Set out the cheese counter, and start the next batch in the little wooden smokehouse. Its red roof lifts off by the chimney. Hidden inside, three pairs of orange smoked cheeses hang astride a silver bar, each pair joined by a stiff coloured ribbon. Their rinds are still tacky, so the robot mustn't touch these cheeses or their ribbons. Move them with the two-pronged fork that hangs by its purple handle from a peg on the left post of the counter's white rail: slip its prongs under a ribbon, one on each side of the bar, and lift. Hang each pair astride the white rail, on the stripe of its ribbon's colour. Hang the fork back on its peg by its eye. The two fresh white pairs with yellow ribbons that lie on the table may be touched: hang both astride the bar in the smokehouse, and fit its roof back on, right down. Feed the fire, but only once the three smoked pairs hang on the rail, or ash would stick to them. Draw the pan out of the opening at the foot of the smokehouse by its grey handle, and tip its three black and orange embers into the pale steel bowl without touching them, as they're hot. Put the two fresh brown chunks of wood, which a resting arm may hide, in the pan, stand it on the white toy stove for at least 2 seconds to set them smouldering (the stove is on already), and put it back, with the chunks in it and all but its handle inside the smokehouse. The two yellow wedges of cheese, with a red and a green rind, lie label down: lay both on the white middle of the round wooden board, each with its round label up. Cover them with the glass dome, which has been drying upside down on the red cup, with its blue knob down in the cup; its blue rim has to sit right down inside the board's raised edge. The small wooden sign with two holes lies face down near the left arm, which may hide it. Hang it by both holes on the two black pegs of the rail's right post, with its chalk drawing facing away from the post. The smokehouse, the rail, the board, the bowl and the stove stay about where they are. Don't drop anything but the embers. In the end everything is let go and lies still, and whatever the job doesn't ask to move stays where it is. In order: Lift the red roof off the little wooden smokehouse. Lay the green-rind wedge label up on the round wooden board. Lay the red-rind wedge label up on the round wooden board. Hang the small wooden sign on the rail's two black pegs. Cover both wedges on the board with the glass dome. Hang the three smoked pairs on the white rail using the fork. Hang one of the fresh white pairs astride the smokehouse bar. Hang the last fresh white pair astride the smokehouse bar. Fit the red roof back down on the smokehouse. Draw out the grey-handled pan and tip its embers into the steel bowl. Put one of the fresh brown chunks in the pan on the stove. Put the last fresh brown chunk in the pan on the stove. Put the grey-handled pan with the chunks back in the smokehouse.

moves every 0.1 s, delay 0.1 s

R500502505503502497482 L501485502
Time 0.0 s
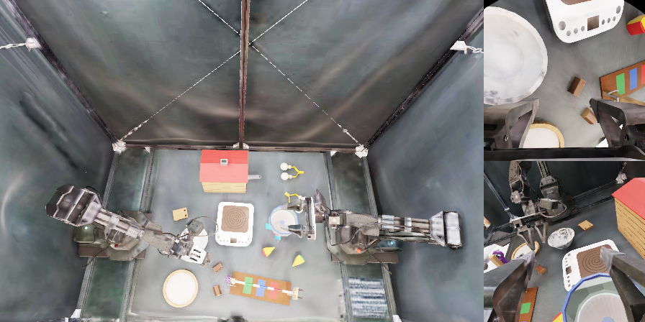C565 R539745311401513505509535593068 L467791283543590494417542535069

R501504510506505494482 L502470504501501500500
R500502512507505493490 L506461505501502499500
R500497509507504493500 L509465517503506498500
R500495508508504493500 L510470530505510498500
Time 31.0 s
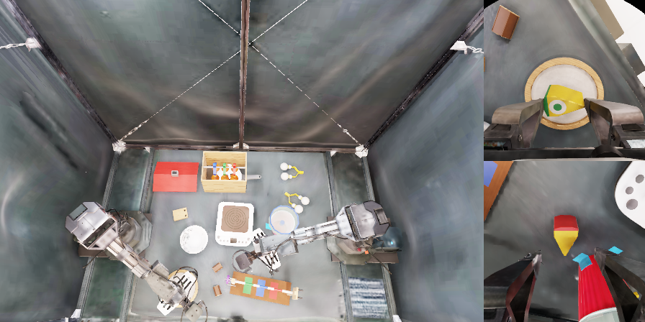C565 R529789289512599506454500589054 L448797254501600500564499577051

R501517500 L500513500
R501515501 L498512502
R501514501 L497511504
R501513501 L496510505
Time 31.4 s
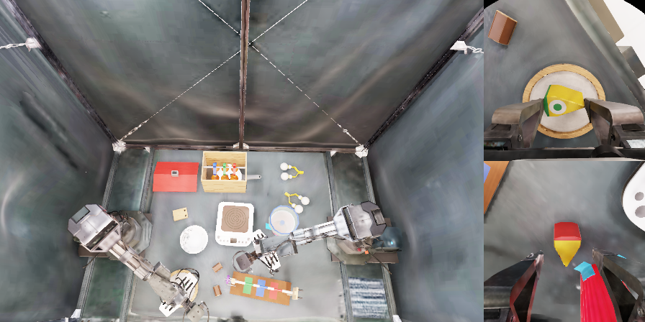C565 R529794289511599506454500589050 L449799253502600499564499577051

R501510501 L496509505
R500509501 L495507504
R501509501 L496505505
R501509501 L496504505
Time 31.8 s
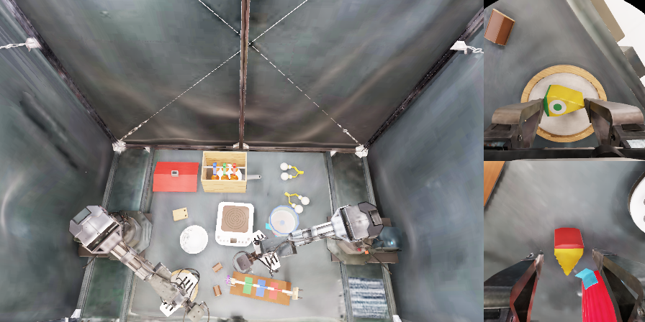C565 R529799289511599506454500589050 L449801253502600499564499577051

R501509501 L495504504
R501506501 L496504505
R500503501 L496503504
L496503504
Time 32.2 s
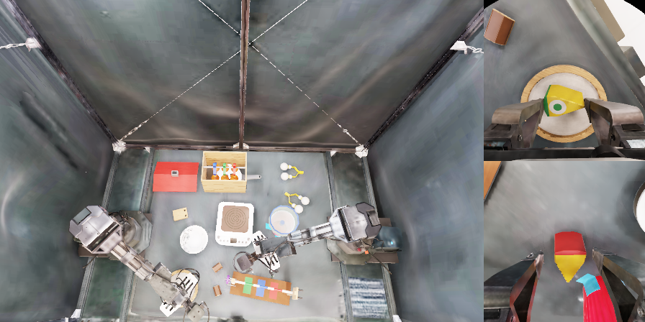C565 R530801289511599506454500589050 L449802253502600499564499577051

L496503504
L497503503
L497503503
L496503504
L496503504
L497503503
R500500500500500500465 L496503504501500502519
R500499500500500500465 L496503504501500502519
R500499500500500500479 L498501503500499501514
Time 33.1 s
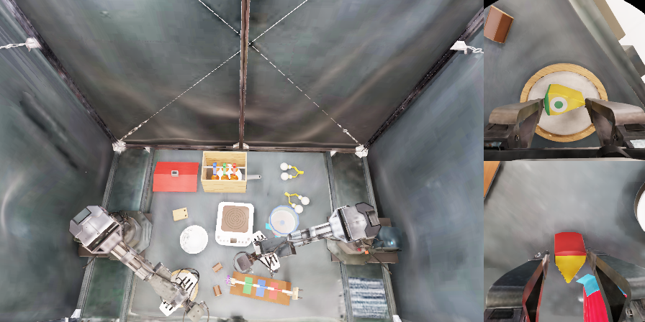C565 R530801289511599506454500589033 L449802253501600500564499577061

R500500500500500500487
R500500500500500500487
R500499500500500500487
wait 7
R498479499499500501490 L502481500
R497457498498500502490 L502463500501500498500
